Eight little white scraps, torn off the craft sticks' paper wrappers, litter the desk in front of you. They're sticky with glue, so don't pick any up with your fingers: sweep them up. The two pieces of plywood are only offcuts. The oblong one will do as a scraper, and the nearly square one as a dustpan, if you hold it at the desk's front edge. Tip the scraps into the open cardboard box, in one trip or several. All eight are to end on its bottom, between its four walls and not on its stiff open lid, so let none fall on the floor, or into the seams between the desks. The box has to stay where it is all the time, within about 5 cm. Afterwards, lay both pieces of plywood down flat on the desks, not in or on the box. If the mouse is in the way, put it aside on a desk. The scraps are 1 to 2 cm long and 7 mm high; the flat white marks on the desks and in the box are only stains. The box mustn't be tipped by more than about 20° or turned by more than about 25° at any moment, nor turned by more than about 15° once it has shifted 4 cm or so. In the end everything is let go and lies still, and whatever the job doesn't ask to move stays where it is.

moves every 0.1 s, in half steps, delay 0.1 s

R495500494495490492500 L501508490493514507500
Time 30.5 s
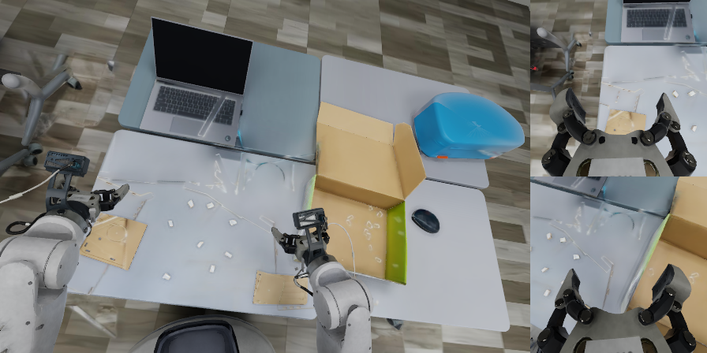C566 R555680290480557580597502523127e578675170 L435669307505560580600503492126e425661184

R491502489491482487500 L504514480487526511500
R489498489490478483493 L500516478485530515500
R487496489490476483493 L500516478483532516500
R487496491490476483491 L500516478483532516500
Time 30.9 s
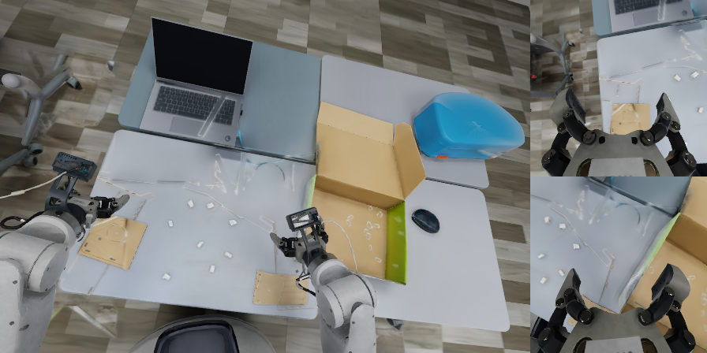C566 R554681288476564573593495535123e583674174 L436672303514568572596509473126e420659184

R489498491488476483495e550486543 L498514478485530515500
R487500489488476483494e558482545 L500516478483530514500
R491500491490478481500 L500518478483532514500
R489500489490478483494 L498516478485532515500e456466518
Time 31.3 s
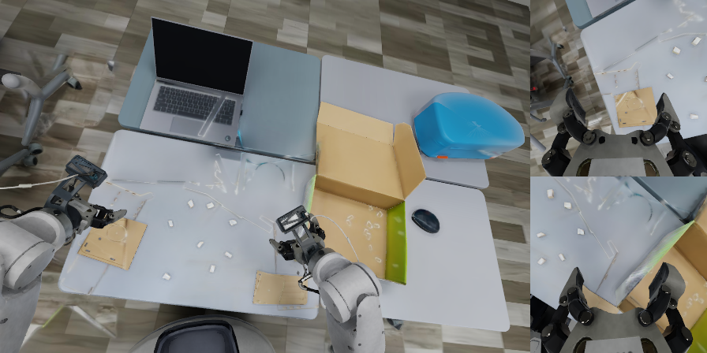C566 R551681285473573562585488551115e591671183 L437675299522577560586514451126e413654187

R487500489488476483500e551472549 L498518476483530516500e454462518
R489500489488476483494e582452557 L498518476484532518500
R493502489490478481500 L500516478483532516500
R493508485490478479495 L500516478483532516500
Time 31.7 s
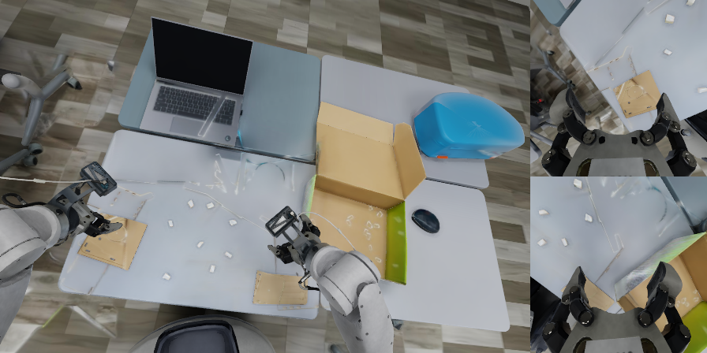C566 R549681282472581551574484566109e602665192 L437679294525586545571515431126e406648191

R490510481488476481500e570430556 L500516480485532515500e460452526
R494514476488476481495e561430551 L502516478485530515500e456444526
R494514474488476481500 L496518476484532518500
R489520465488476483500 L500518476483532516500
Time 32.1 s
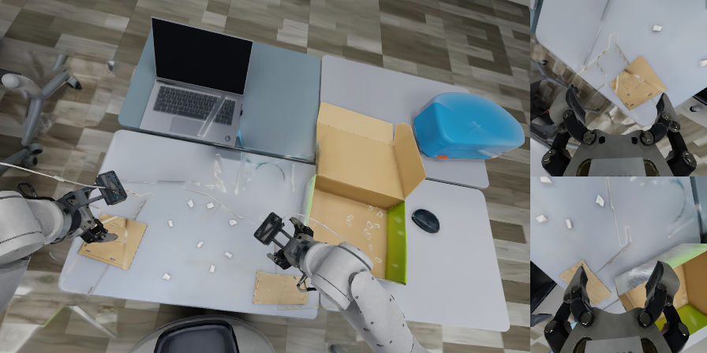C566 R547683277475588540559482578103e614653202 L438682289525592529552513415126e400640196

R490524463488476483500 L498518478483532516500
R489534451486476483500e523452532 L500516478483532516500e483454532
R489538447486476481500e517458531 L502516478485532515500e483448534
R489542443488478483500 L494516478486530517500
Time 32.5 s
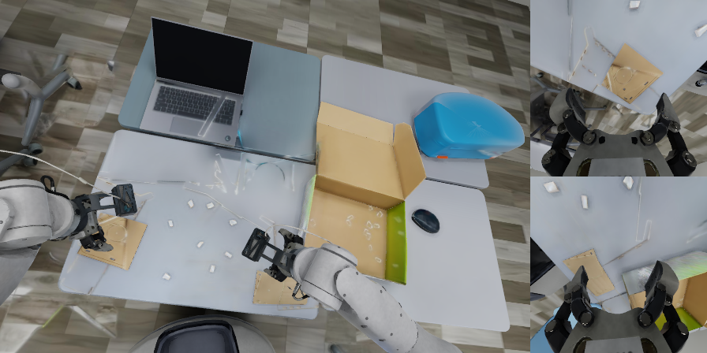C566 R544689268479594527543484589102e618645208 L439686284520597513529506405126e399634202

R488542441489478485500 L498518478483530516500
R492528459491484491500e506474520 L501510488489520509500
R502526462491484489500e508474517 L499516490491520509500e483424538
R512534459491480485500 L499526486487528513500e482372560
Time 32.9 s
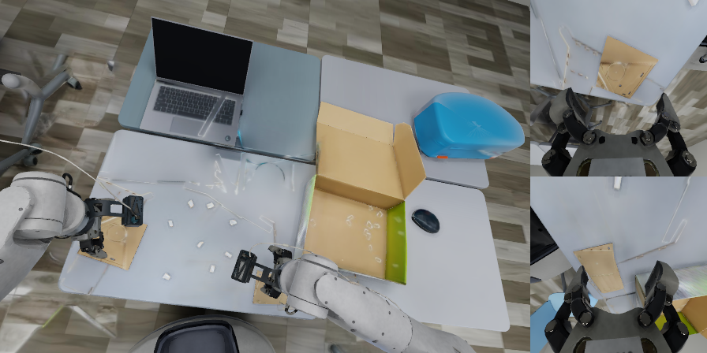C566 R542696258485597518530487595102e619641211 L440689280514599501512499401126e399627208

R522540454487478485500 L483542486484530520500e505348578
R529532465487482489500 L477546490484528520500e536356583
R532526477489486489500e513472509 L469546493486526521500e554376579
R519514488495494492500e509468515 L464528497492518517500e543412554
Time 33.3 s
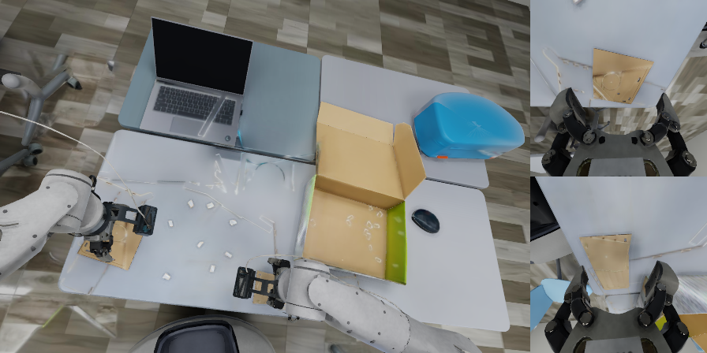C566 R546702250492599508516494599102e620639212 L443695278509599491495491401126e400608219

R515510493497494494500 L462522502496514516500e542442538
R517512490496494496500 L476520504495510513500
R517514488496494496500 L492520501495510507500
R515512493495494494500e507476511 L492516503497508506500
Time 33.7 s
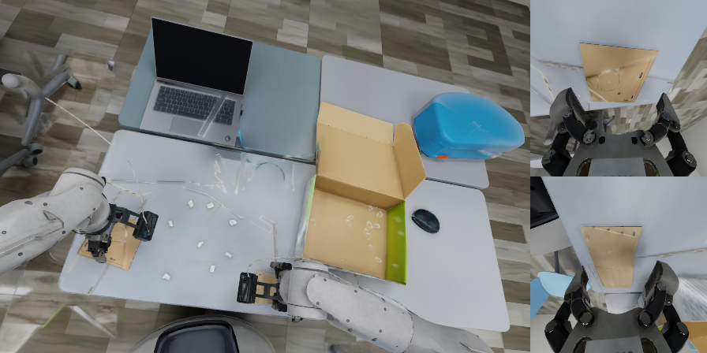C566 R550705248495600505511496599102e622635213 L440700278500599486486486402126e408597227

R513510491496494496500e505470516 L492514501497506506500
R516506497498496496500 L498514500496506504500
R514508497498496496500 L496512500496506504500
R512508495498496496500 L494512501496506504500
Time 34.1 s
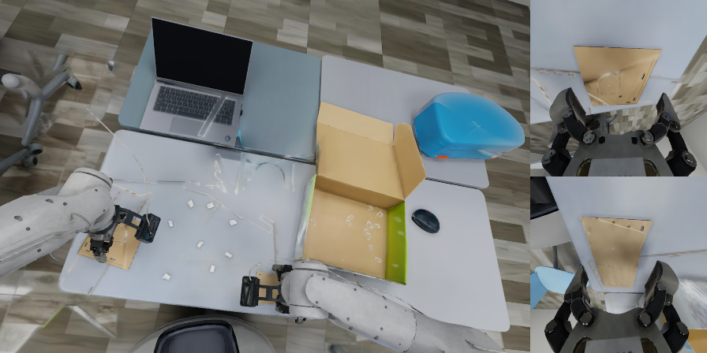C566 R552707247497600502507498600102e623631215 L440703278497599483482483403126e414595231

R510506495e503480510 L494508503498506504500
R506504497e501480512 L494504503
R504500502
hold
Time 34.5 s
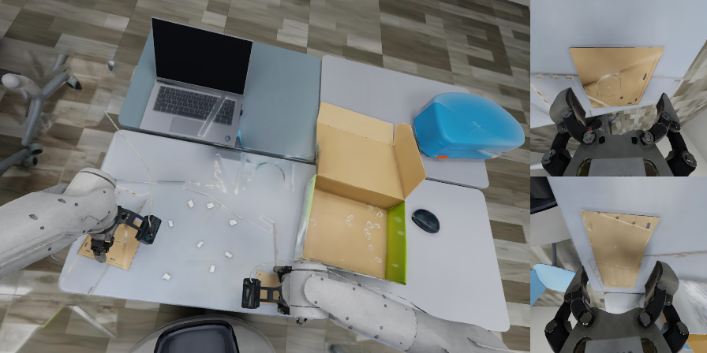C566 R553708246498600501505499600102e623629216 L439705278494598483480482404126e417595232

hold
hold
R502508500 L500506500
R504514500 L500512500
R506516499 L502516498
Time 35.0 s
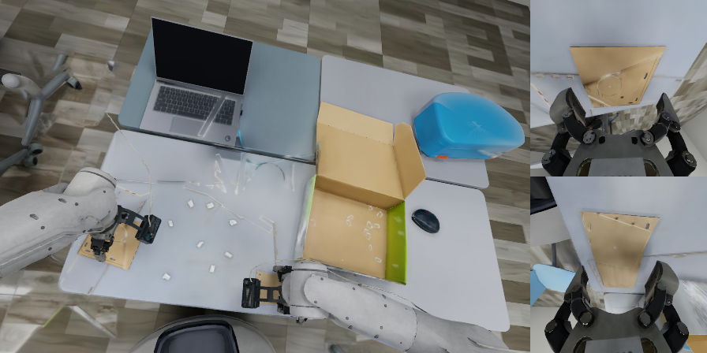C566 R553708246498600501505499600102e623629216 L439705278494598483480482404126e418595233

R506516497e499488508 L502516500e521496510
R506516497e499486510 L502516502e525494512
R508514501 L494514503
R504510502 L496510502
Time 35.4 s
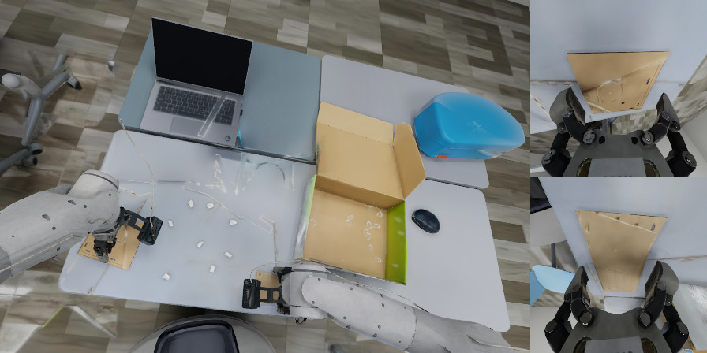C566 R554711246498600501505499600102e623628217 L439708278495598482480482404126e421595234

R504508502 L500506500
R504506502 Le510494503
R504506502 L500504498e508494503
R504506502 L500504498
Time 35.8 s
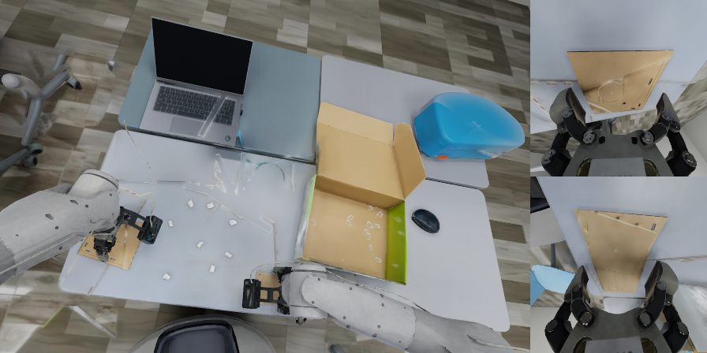C566 R554711246498600501505499600102e623627217 L439709279494598483480482404126e422595234

R504506502 L500504496
R504506502 L500504496
R504506502 L500504496
R504506502 L500504496
R504506502 L500504496
R504506502 L500504496
R504506502 L500504496
R504506502 L500504496
R504506502 L500504496
R504502502500500498489 L499500488
R506498501500500498489 L498498480
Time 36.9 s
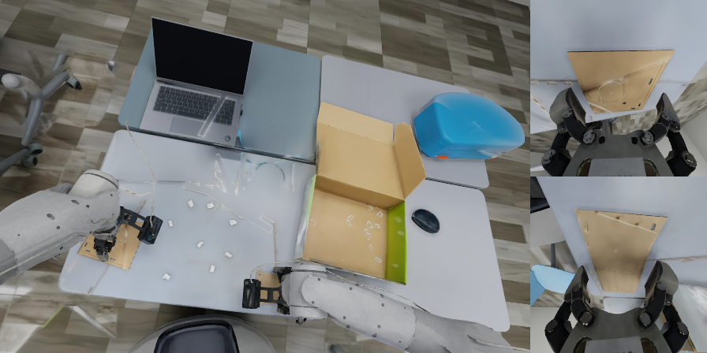C566 R554711246498600501505499600101e623627217 L439709279494598483480482404126e422594234

R506494501500502498482 L499498468498496500500
R508492499500502500487 L501498466500492500500
R504494500500500500469e503480506 L503500464500492500500e498468498
R500496500500500500474e499478512 L502500462500492498500e502468498
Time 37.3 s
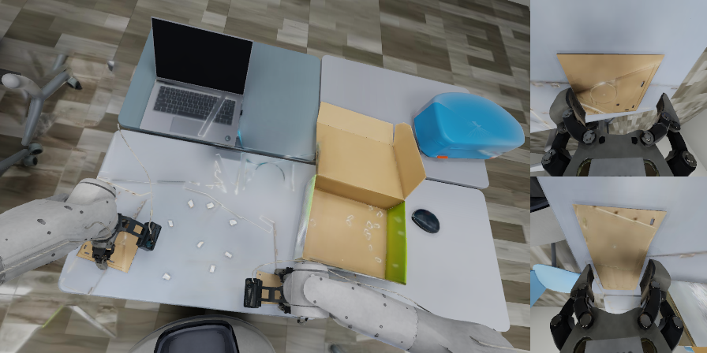C566 R555710246498600501506499600080e623626217 L439709273495598483483482403126e420591233

R504488498500496498482 L500500460498492500500
R506478495500494500482 L500500458498490500500
R513482487500488500482 L502502458498490500500
R518492480500482500490 L502502456498492500500
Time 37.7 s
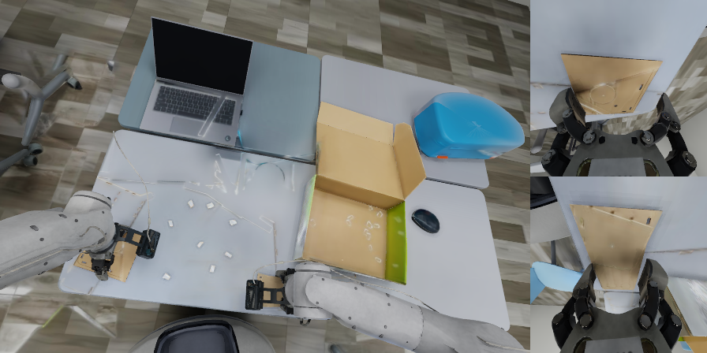C566 R556708245499600501503499600077e625623217 L440708267497598483490483402127e419586233

R522498476500480500490 L502502456498492500500
R522498474500480500490 L502502456498490500500
R522498474500480500490e518478480 L502502456498490500500
R522498474500478500490e518478478 L504502453496490500500
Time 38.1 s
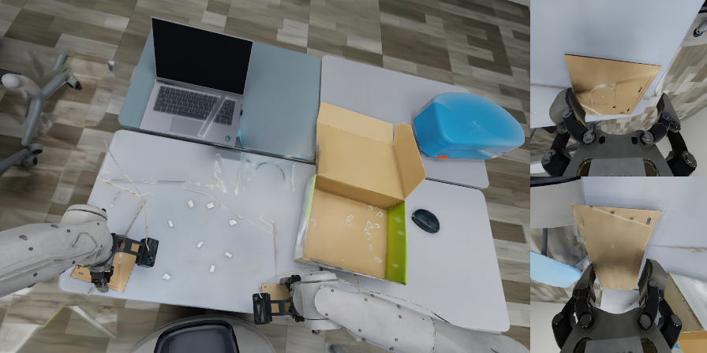C566 R560707241499600500489499599077e628621212 L441708260498599483496483401127e416584231

R524498476500478500490 L504502453496492500500
R522498476500480500490 L502504454498492500500
R520500476500482500490 L502504456498492500500
R516500478500484500490 L500502460496492500500
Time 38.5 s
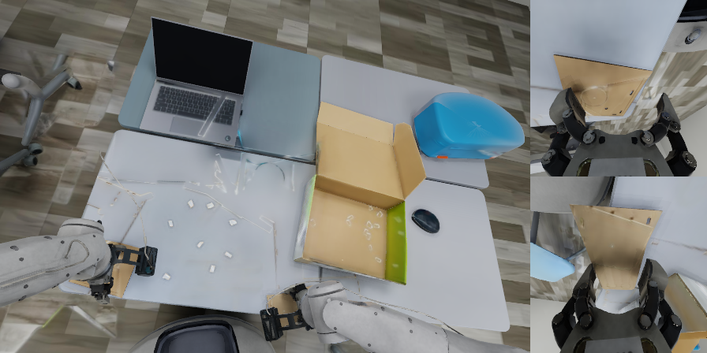C566 R565707236499600500475499597077e631618207 L442708254499599484503484401127e413582229

R512502481500488500490 L501502466496494500500
R507502487500492500490 L498504476
R503504494 L498504478498496500500
R502508496 L500504476
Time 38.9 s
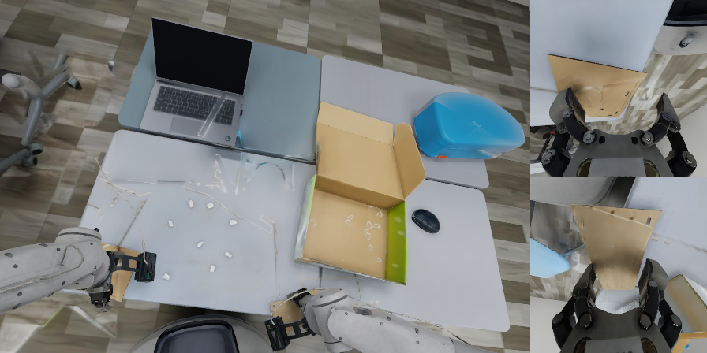C566 R567707234499600501468499595077e633617204 L442708250500599483506483402127e412581228

R502510496 L499502472496496500500
R504512496498498500490 L499502472
R504512498 L500504474496496500500
R504508498 L498504480
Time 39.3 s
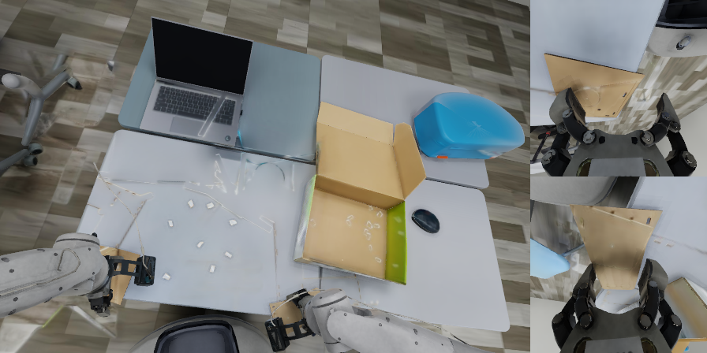C566 R567709233498600500467499594077e633617204 L442708247500599483509483402127e411581227

R502504498 L498504484e489506495
L497504484e489506495
L499504486
L499504488
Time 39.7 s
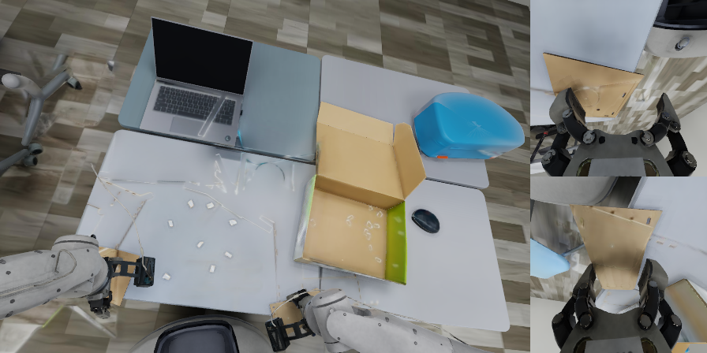C566 R567709233498600500467499594077e633618204 L442708246500599483509483402127e410581227

L499504488
L499504488
L499504488
L499504488
L499504488
L499504488
L499504488
L499504488
L499504488
R500502500 L496490496
R500504500 L493476507498504500500
R500504500500500500514 L471478531500518500500
R500502500500500500509 L454490548502528500500
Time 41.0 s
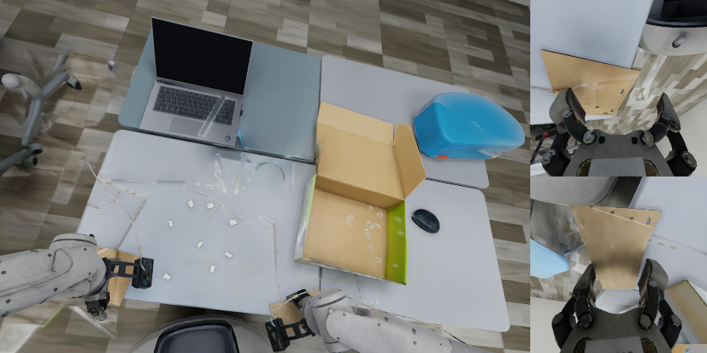C566 R567710233498600500466499594078e633618204 L440706247499598481502481402127e409580226

R500500500500500500507 L458498542502518502500
R500498500500500500514 L467500533502514500500
R500498500500500500514 L471502529502518500500
R500498500500500500510 L472502527502514500500
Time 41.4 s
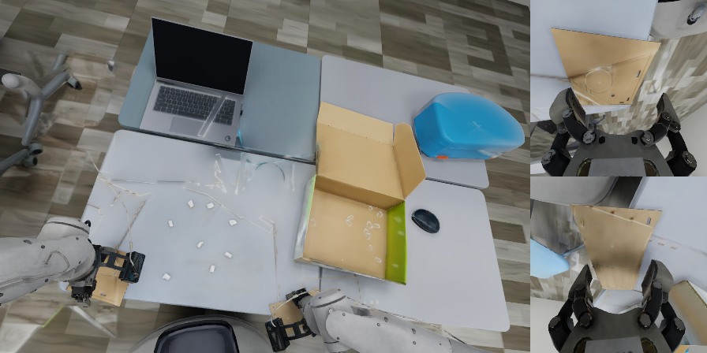C566 R567710233498600500466499594094e633618204 L433705253496598482490481402127e409580226

L480502522500510500500
L484500520500510500500
L491500513
L499506508
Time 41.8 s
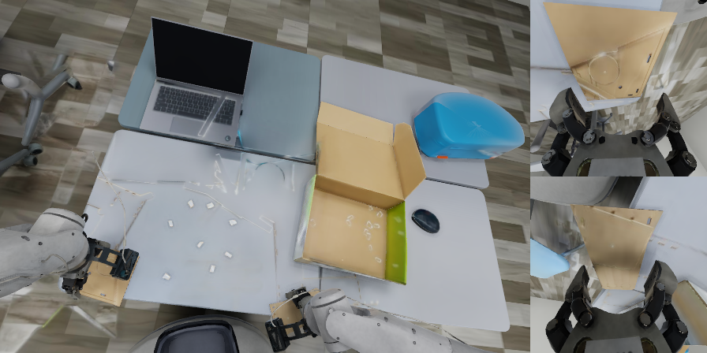C566 R567710233498600500466500594099e633618204 L428706257495598482482481404127e409582226

L500512504
L500514504e515502511
L501514506e519500512
L497512506
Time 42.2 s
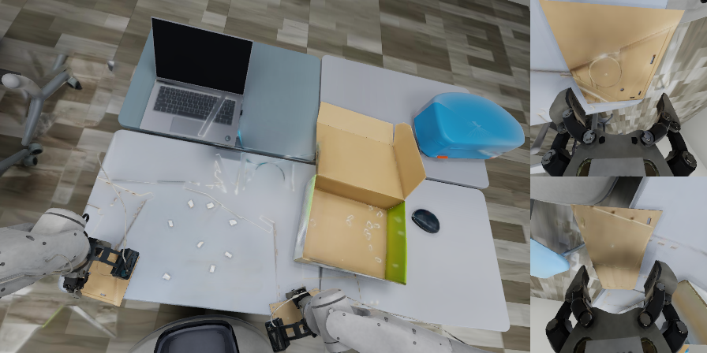C566 R567710233498600500466500594099e633618204 L428708257495598482481481404127e410583227

L497508506502502500500
L500506502
L500504502
L500504500
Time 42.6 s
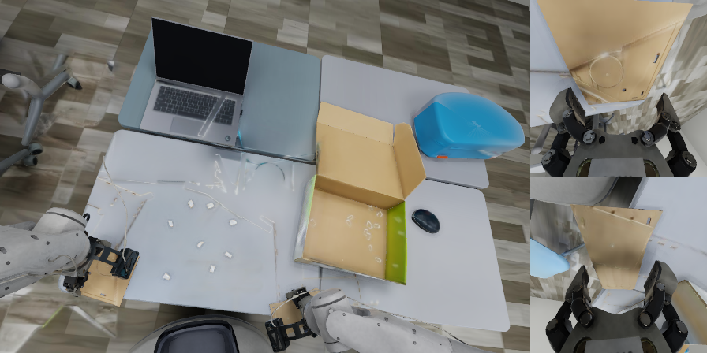C566 R567710233498600500466500594099e633618204 L428709258495598482480482404127e411583228

L500504500
L500504500
L500504500
L500504500
L500504500
L500504500
L500504500
L500504500
L500504500
L500504500
L499502490
L496500482
L497498470498492500500
L497498468500486500500
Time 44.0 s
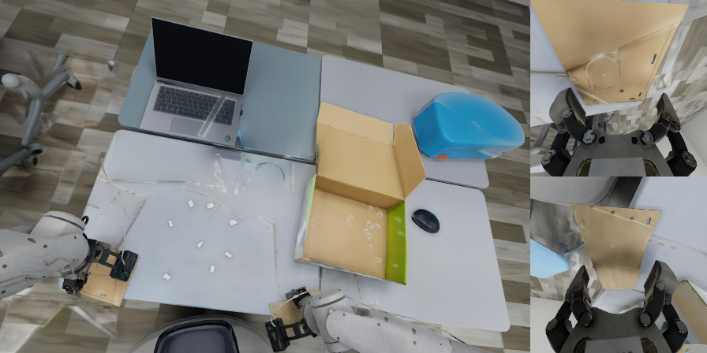C566 R567710233498600500466500594099e633618204 L428709256495598483481482403127e410582227

L499500468500484500500
L499500468500484500500
L501500472500486500500
L500500474500488500500
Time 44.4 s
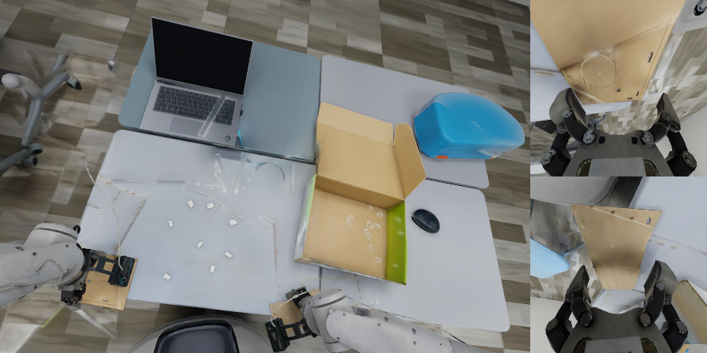C566 R567710233498600500466500594099e633618204 L428709250497598482492482402127e408581225

L500500480500490500500
L499500488498494500500
L499498488498494500500
L498500484500492500500
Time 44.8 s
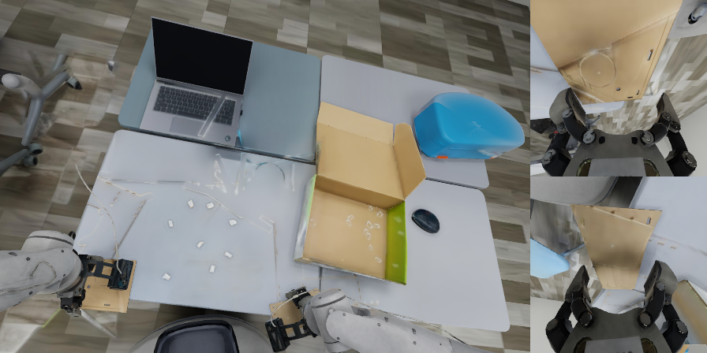C566 R567710233498600500466500594099e633618204 L428709247498598482498482402127e406580224

L498500482500492500500
L500500482500492500500
L499500490
L499500494
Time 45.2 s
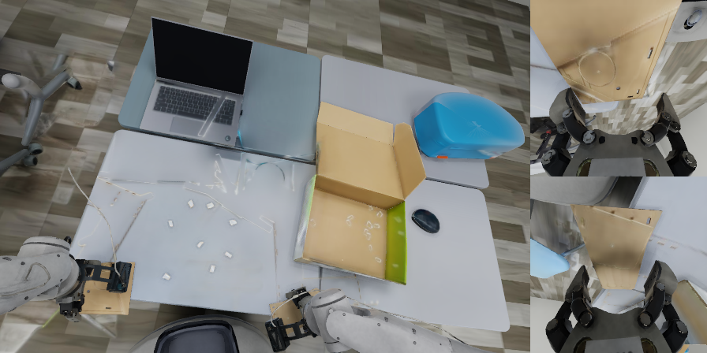C566 R567710233498600500466500594099e633618204 L428709244499598482503482402127e405580223

hold
hold
R500472500507500505500 L498482502
R500444498511500509500 L499464506
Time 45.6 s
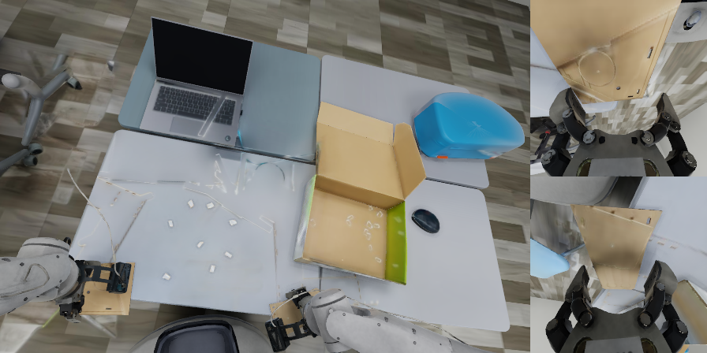C566 R567709233498600500466499594099e634617202 L428709244499598482503482402127e404579222

R502454496510504517500 L501448508499486492500
R503478494506506524500 L502444500497470486500
R509492489504508524489 L498462498497464484500
R509494485504510524489 L498478498497466484500
